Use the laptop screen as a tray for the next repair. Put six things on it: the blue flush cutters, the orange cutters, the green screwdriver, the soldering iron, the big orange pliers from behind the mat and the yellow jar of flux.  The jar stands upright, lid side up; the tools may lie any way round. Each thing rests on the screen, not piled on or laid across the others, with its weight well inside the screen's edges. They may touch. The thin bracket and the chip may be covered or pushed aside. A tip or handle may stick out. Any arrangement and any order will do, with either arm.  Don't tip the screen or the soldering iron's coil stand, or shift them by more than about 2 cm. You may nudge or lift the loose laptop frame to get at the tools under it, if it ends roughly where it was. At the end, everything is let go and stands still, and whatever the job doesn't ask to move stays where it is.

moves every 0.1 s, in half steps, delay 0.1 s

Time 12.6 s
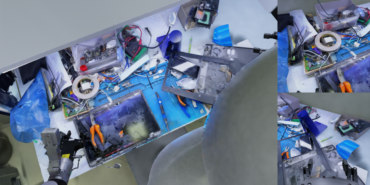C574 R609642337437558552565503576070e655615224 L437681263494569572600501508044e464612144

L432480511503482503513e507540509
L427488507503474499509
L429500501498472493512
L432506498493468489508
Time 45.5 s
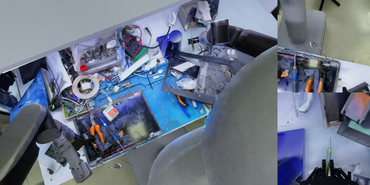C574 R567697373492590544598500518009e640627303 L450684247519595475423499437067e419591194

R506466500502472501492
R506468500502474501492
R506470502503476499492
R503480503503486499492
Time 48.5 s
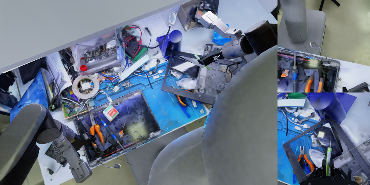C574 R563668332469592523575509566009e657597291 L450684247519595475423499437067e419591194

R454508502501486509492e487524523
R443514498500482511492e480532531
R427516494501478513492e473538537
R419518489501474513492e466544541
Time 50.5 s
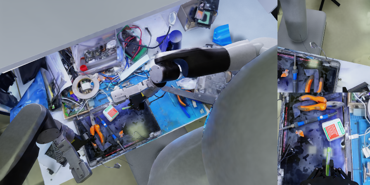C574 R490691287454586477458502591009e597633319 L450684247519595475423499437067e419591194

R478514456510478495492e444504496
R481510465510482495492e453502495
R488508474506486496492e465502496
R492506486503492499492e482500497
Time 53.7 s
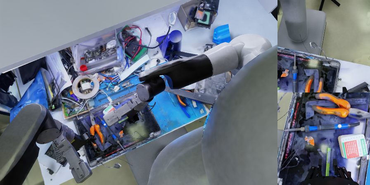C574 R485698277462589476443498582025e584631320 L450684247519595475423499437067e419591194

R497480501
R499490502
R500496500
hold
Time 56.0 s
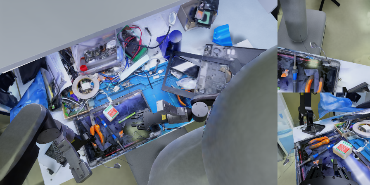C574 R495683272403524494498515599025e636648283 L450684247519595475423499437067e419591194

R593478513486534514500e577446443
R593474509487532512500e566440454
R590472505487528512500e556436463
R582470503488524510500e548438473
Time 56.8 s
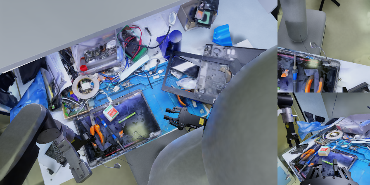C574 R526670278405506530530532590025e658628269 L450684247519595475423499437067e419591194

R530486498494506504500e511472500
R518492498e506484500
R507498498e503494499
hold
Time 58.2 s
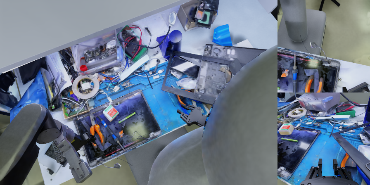C574 R547692287430538560568509573025e660624253 L450684247519595475423499437067e419591194

R535526504502512484500e498496476
R509506499
hold
hold
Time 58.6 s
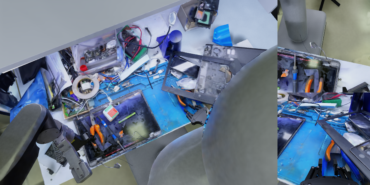C574 R554697289440545566574500567025e660623247 L450684247519595475423499437067e419591194

hold
R499504504500500500506
R495506507500498500506
R488510515
R486512520
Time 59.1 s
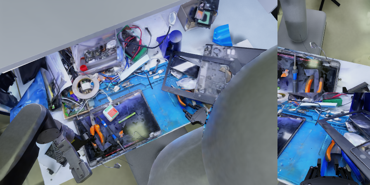C574 R554697289440545566574500567030e660624247 L450684247519595475423499437067e419591194

R483512523
R483512522
R484510520
R487510517
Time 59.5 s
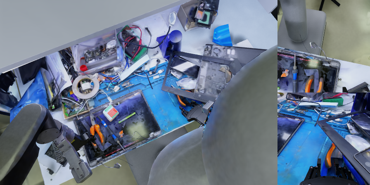C574 R550700293440546566574500568031e658628247 L450684247519595475423499437067e419591194

R491506514
R492504510
R496504505500500500470
R499502502500500500470
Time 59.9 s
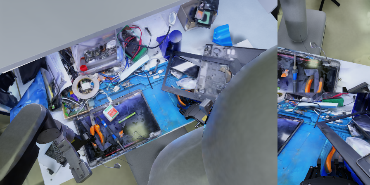C574 R548701295440545566574500568025e657630247 L450684247519595475423499437067e419591194

R500502500500500500481
R500502500500500500486
R500502500500500500486
R500500500500500500486
R500490496503500503490
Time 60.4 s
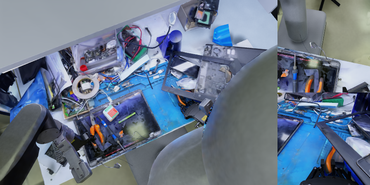C574 R548701296440545566574500568016e657631246 L450684247519595475423499437067e419591194

R496480492506500507490
R496476488508500507490
R496476488508500507490
R494484481502500505490
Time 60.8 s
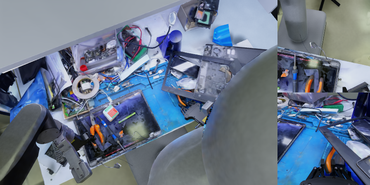C574 R547697294438539568574500568016e657630246 L450684247519595475423499437067e419591194

R492490476
R491492473
R490494475
R493498485
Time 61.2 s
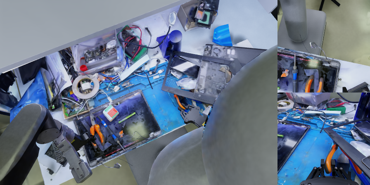C574 R546696290437538568573500568016e656630244 L450684247519595475423499437067e419591194

R495498485
R495498483
R494498483
R495500485
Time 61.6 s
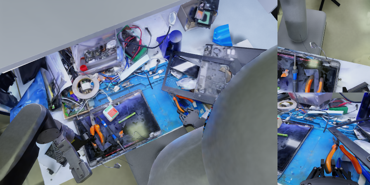C574 R545695287437538568573500568016e656631242 L450684247519595475423499437067e419591194

R495498485
R495498485
R497498486
R498498489
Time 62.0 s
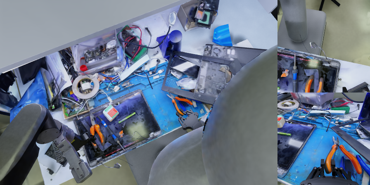C574 R543695284437538568573500568016e655631239 L450684247519595475423499437067e419591194

R497496490
R496496492
R496496492
R498494493
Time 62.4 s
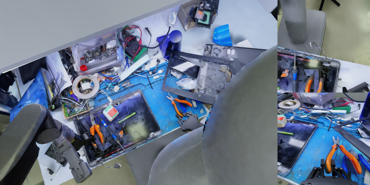C574 R543695282437538568573500568016e654631238 L450684247519595475423499437067e419591194

R498494493
R498496495
R495488490
R495482485
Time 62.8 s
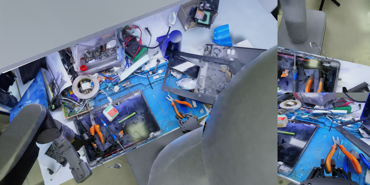C574 R543694280437538568573500568016e654631238 L450684247519595475423499437067e419591194

R495486490
R499494497
R500496500
R500496500
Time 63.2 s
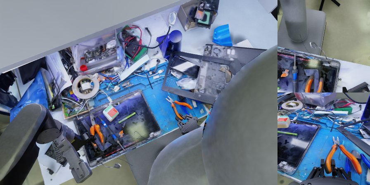C574 R542692279437538568573500568016e654631237 L450684247519595475423499437067e419591194

R499496502
R499496502
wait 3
R491500501502496501490e497506503
R468504505503486503490e494520515
R438508511507474505490e487538536
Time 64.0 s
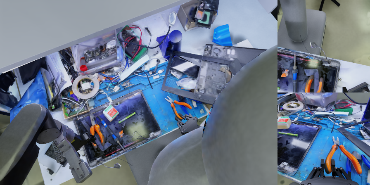C574 R540692279435538566572501570016e654632238 L450684247519595475423499437067e419591194

R414510519509462503490e482552555
R402510523510454502490e475556572
R400508529513450500490e472556588
R403506530514446497490e468550597
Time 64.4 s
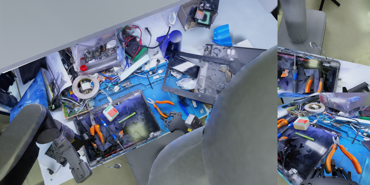C574 R523695280418534546549499587016e650640249 L450684247519595475423499437067e419591194

R417502535513448494490e464538602
R432498539512452492490e465526600
R447496538512458492490e468516593
R463490537509466493490e473506579
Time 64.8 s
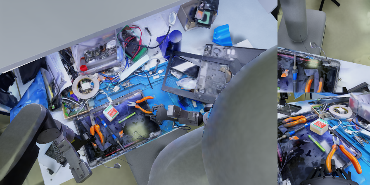C574 R507697284408537516514492599016e644647267 L450684247519595475423499437067e419591194

R476492531507474492490e480500561
R487492525504486495490e486498538
R495496513e494498517
R500500504
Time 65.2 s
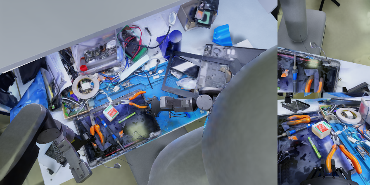C574 R503695289409541503498489599016e640648277 L450684247519595475423499437067e419591194

hold
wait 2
R499512502
R500520500
R498522499
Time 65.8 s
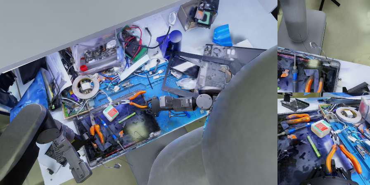C574 R503697289409541503498489599016e640648278 L450684247519595475423499437067e419591194

R498520499
R498514499
R498508499
R498506499
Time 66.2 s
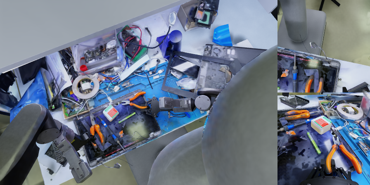C574 R503700289409541503498489599016e639649277 L450684247519595475423499437067e419591194

R498504499502500501514
R500504500501500498514
R501504498500500500512
hold
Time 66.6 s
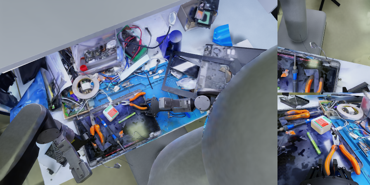C574 R503701289409541503498488599027e639649277 L450684247519595475423499437067e419591194

hold
R501504498
R501504498
R501492498
R501482496
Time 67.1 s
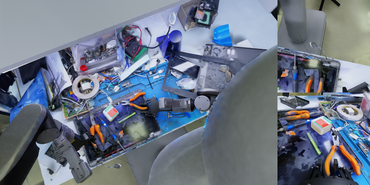C574 R503701289409541503498488599028e639649277 L450684247519595475423499437067e419591194

R501470496
R501466498
R498466499
R498466499
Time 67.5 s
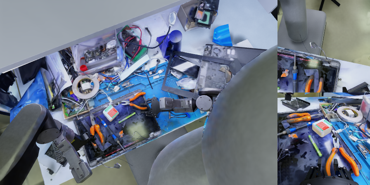C574 R503697288409541503498488599028e640648277 L450684247519595475423499437067e419591194

R498476499
R499488502
R499494502
R499494502
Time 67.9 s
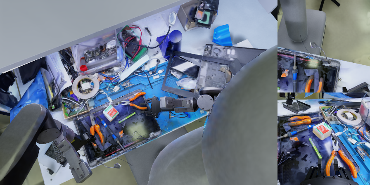C574 R503693288409541503498488599028e641647278 L450684247519595475423499437067e419591194

R497494501
R497494501
R499496502
R499496502
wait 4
R504500501500502500500e503498497
R516506502499510502500e514492486
R537514499499520504500e528484470
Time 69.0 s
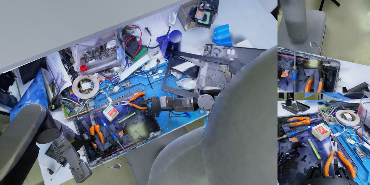C574 R504692289408540505500488599028e642647277 L450684247519595475423499437067e419591194

R558522494496530505500e540474455
R578522491492536505500e547462449
R597522485490540503500e552452447
R613520482491544501500e551442449
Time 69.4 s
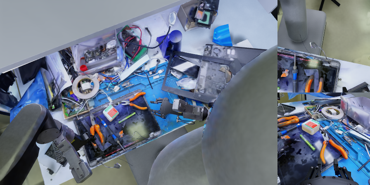C574 R513694290409535522520490597028e648643270 L450684247519595475423499437067e419591194

R622516477487544500500e546436455
R623512473485542499500e541434464
R619506474488540498500e533438474
R606506473489534496500e526446482
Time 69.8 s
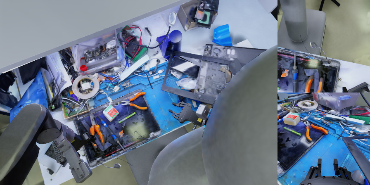C574 R536695289420535549551496586028e657631262 L450684247519595475423499437067e419591194

R582504475489524496500e519458490
R549502482492514497500e511474493
R519502490496506499500e503490497
R506502496
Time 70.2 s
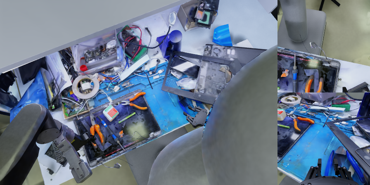C574 R553695286432540561566500575028e661622259 L450684247519595475423499437067e419591194

hold
hold
hold
R501510498
R501518498
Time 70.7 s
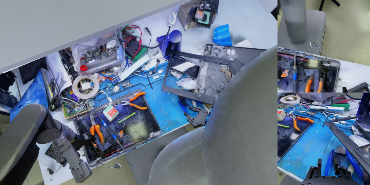C574 R554696285432540561567500574028e661622259 L450684247519595475423499437067e419591194

R498526499
R498530499
R500526500500502500500
R500522500
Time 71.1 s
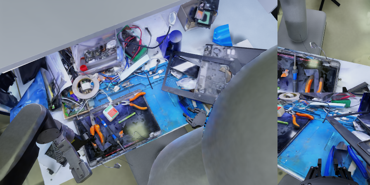C574 R554700285432541561567500574028e660625257 L450684247519595475423499437067e419591194

R498516499
R500512500
R500506500500500500472
R500502500500500500472
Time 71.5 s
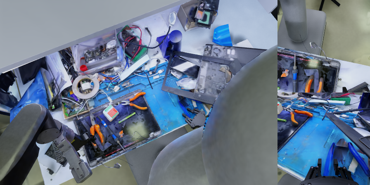C574 R554703285432541562567500574023e659627256 L450684247519595475423499437067e419591194

R498502499500500500483
R498502499500500500486
R498502499500500500486
R501502498500500500487
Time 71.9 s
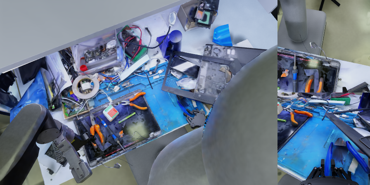C574 R553703285432540562568500574015e659627255 L450684247519595475423499437067e419591194

R500492496
R496480494
R493474491
R493474491
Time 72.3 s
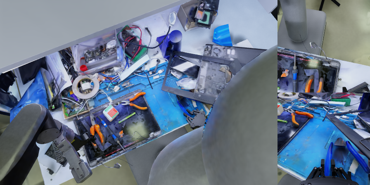C574 R553702285433541562568500574015e659626255 L450684247519595475423499437067e419591194

R490482486
R485488484
R489494490
R488494491
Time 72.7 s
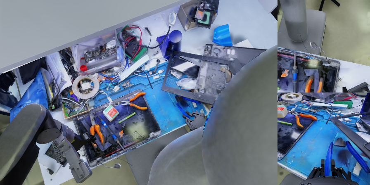C574 R551699282432541561567500574015e660626254 L450684247519595475423499437067e419591194

R487494489
R487494489
R488494491
R488496491
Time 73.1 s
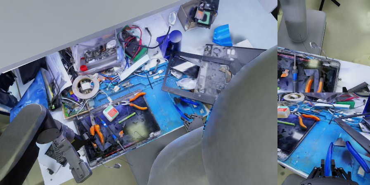C574 R549698280432541561567500574015e659628252 L450684247519595475423499437067e419591194

R488496491
R490496492
R491496495
R493494495
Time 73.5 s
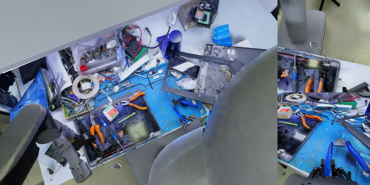C574 R547698278432541561567500574015e658629250 L450684247519595475423499437067e419591194

R494494498
R492492497
R493492495
R495492496
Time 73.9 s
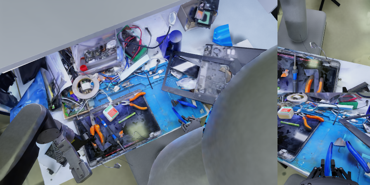C574 R546697277432541561567500574015e658629249 L450684247519595475423499437067e419591194

R496494499
R491488495
R487482489
R492486493
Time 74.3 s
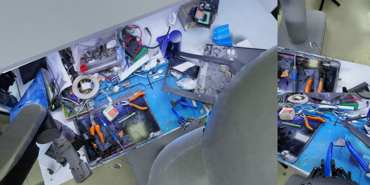C574 R545696275432541561567500574015e657630248 L450684247519595475423499437067e419591194

R496492499
hold
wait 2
R494498500500498500490e499502504
R473500498499488504490e497510518
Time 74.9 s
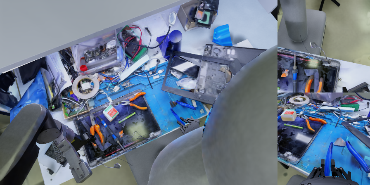C574 R544695275432541561567500574015e657630248 L450684247519595475423499437067e419591194

R446502497498474506490e494520540
R427502496498462506490e490526560
R419498494497454508490e487526576
R422494490497448508490e483520586
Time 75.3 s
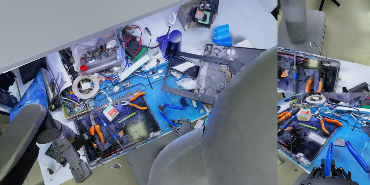C574 R532696272420541544550506586015e655634256 L450684247519595475423499437067e419591194

R432492488499446504490e481512591
R448490489499446502490e482502589
R465488491498450499490e483494586
R480488497499456497490e485486575
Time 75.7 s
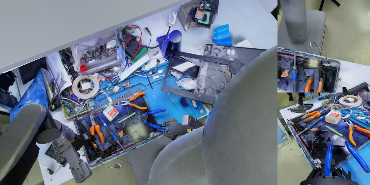C574 R521696267409540512517511598015e653636271 L450684247519595475423499437067e419591194

R490486498499464497490e488484562
R497488503499474497490e492484546
R500492504501484498490e494488528
R500496504503494499490e498494512
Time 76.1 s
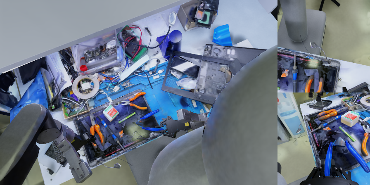C574 R519694264410542486491514599014e650633283 L450684247519595475423499437067e419591194

hold
hold
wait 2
R492500499497492501490
R487500495496484500490
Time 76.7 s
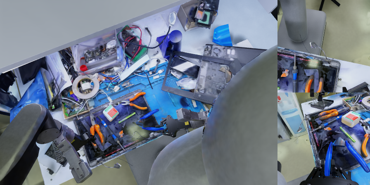C574 R519694264411543483488514598014e649633285 L450684247519595475423499437067e419591194

R486500503500490500490
R488502504500490500490
R488506498497488501490
R489504502499492502490
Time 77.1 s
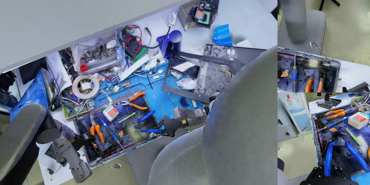C574 R517694263413543474478516596014e647635287 L450684247519595475423499437067e419591194

R493506502
R497510501
R498510499
R498508499500498500490
